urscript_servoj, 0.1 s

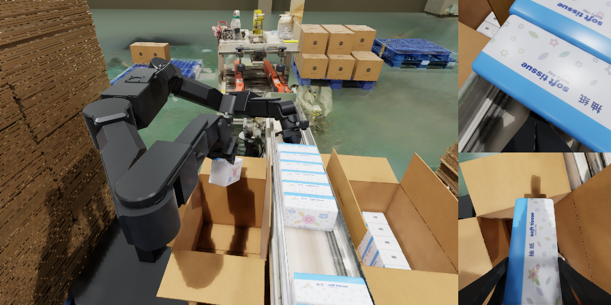R joints -92 54 90 -135 -88 -7 68, 297 -121 446, 17 36 -92, 96 -28 6, 55. L joints 58 -23 -50 81 62 -17 -70, 548 41 383, 32 -55 -78, -86 -50 0, 0. Camera 386 -788 933, -9 82 -56, 99 11 0
servoj([-1.6008, 0.9483, 1.5649, -2.3583, -1.5402, -0.1277, 1.1902]) # right
rq_move(114) # right
servoj([1.0146, -0.4097, -0.8763, 1.4203, 1.0775, -0.2952, -1.2166]) # left
rq_move(255) # left

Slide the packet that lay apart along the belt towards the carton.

servoj([-1.5361, 0.8675, 1.6778, -2.3274, -1.4371, -0.0199, 1.2561]) # right
rq_move(216) # right
servoj([1.0316, -0.3195, -0.9053, 1.3990, 1.0407, -0.2451, -1.2171]) # left
